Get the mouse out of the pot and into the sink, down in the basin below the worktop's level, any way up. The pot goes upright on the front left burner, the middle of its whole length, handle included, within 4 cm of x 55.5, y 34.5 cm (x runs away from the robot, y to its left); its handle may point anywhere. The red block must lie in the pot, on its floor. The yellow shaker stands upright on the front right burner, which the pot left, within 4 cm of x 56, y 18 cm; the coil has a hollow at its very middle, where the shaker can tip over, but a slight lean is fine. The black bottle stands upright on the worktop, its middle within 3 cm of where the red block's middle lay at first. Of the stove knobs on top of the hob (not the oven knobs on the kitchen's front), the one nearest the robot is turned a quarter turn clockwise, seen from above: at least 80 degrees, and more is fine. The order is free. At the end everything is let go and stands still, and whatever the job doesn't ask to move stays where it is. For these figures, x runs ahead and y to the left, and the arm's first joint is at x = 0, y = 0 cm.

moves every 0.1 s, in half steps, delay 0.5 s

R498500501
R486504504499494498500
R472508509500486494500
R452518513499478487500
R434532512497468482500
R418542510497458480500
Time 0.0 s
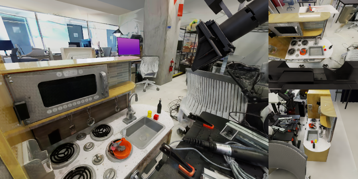C521 R550516340445564553571502570074

R406552508496452478500
R394564505497446476500
R385578502497440476500
R379594494497434474500
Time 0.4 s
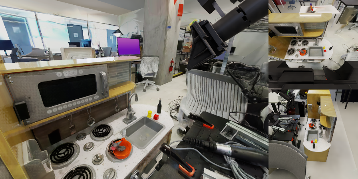C521 R546516343445566552568499574074

R375610487497430476500
R373624480498428479500
R375636470497426480500
R383648460497426482500
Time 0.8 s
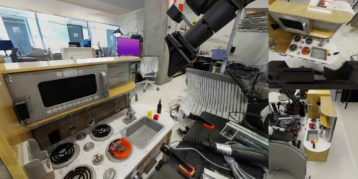C521 R530523346442572538550494587074

R390658449496426484500
R401666440494428486500
R413670433493430488500
R426670426493432490500
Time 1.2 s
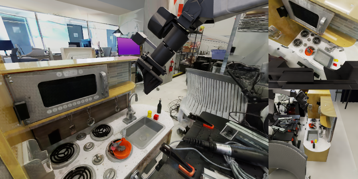C521 R509539347442580518518491598074

R441664423492436491500
R454656422493440496500
R468644424493446496500
R478628431492454498500
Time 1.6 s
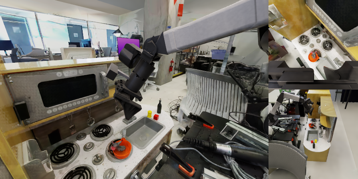C521 R490564341447584496482493598074

R486610440492462498500
R494588448492470498500
R501564461492478498500
R504542470494486498500
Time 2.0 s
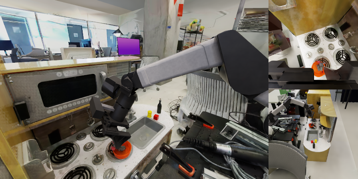C521 R480589331454586479453497588074

R506528479495490496500
R507526481495492496500
R507528481495494496500
R512532481495494494500
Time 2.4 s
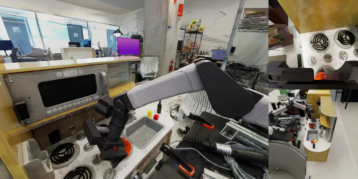C521 R477603324459586470439499579074

R514532479495496494500
R513530483495496494500
R513522485495496494500
R511518491
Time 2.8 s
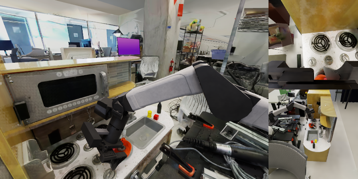C521 R476604323459585468436498577074

R507510496
hold
R498492501
R495492503
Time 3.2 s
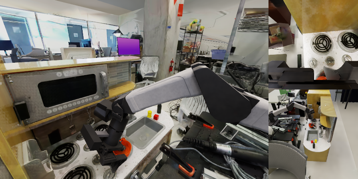C521 R476606321460585466435499576074

R497492503
R495492503
R495492503
R495492503
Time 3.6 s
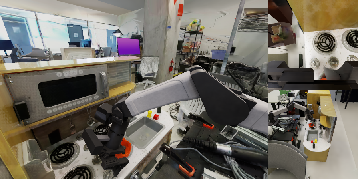C521 R478609320462586465434502575074

R495494503
R495494503
R495494503
R500498500
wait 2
R500504500500502500495
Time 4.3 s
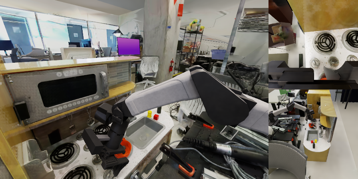C521 R478608320462585465434502575074

R498510499500504500495
R496522499500506500495
R499534496501506498495
R506538493499508496495
R513546491498506491495
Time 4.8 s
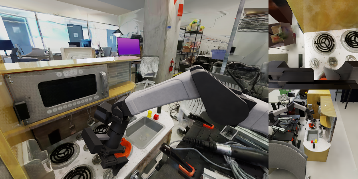C521 R477608321462585465434502575072

R521552492497506489495
R523552494497506489495
R518544497498506491495
R513534499500506494495
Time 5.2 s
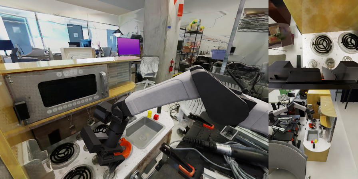C521 R474607321458584466435497576061

R513532499500506494496
R515536498498506491495
R518538497498506491500
R515534498498504491500
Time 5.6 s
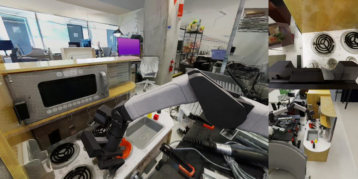C521 R475611320459584466435499576051

R513526499500504494500
R508520500499504496500
R508518500499504496495
R508518500499504496495
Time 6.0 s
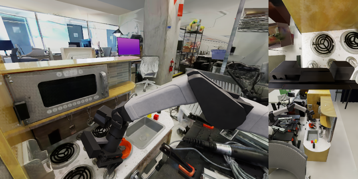C521 R475612320458584466435499576043

R508518500501504496495
R506514502501504496495
R508510500501502496495
R507508498499502496495
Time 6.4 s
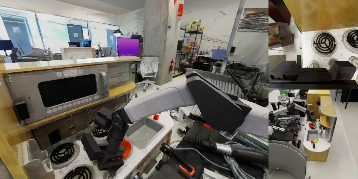C521 R476614320459585466435500576043

R507506498499500498495
R505504497501500498495
R502500499500500500495
R502500499500500500495
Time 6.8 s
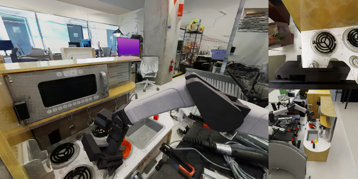C521 R476615320459585466437500577031

R501498498500500500495
R498496499500500500495
R498496499500500500495
R498496499
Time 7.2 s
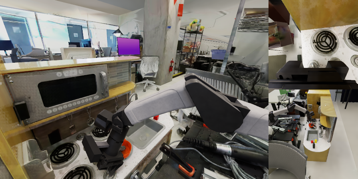C521 R476616320460585467437501578021

R498496499500500500495
R498496499
R498496499
R498496499
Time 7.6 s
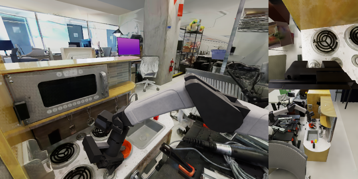C521 R477616320460586467437501578012

R498496499500510500500
R498496499500520500500
R500496500500534500500
R500496500500542500500
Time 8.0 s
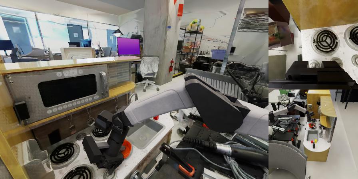C521 R477616320460586467437501578009

R500496500501548498500
R502496501501552498500
R499496502502554499500
R502496501501556498500
R501496502501556498500
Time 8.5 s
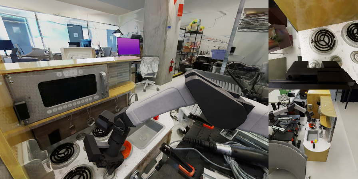C521 R477616320457585471446501584009

R501496502501556498500
R501496502501556498500
R501496502502558499500
R501496502502558501500
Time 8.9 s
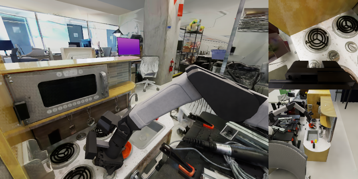C521 R477616320451585483469501595009

R501496502502558501500
R501496502500558500500
R501496502499558502500
R501496502501558502500
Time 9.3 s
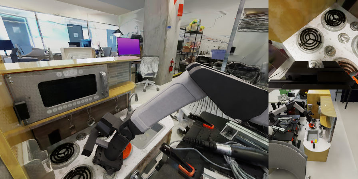C521 R477616320449586497496501600009

R503496503501558502500
R503496503501558502500
R501496502499558502500
R501496502499550502500
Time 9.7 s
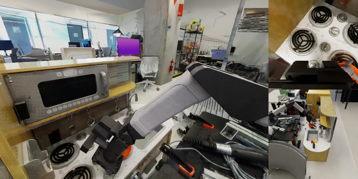C521 R476616320451586513524499597009

R497496503499540504500
R496498505501526502500
R497500503501516502500
R497500503502508501524
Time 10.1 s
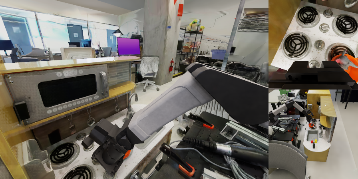C521 R477616320456586526550499587009

R497500503502504501524
R492498506501502502513
R490498505
R490498505
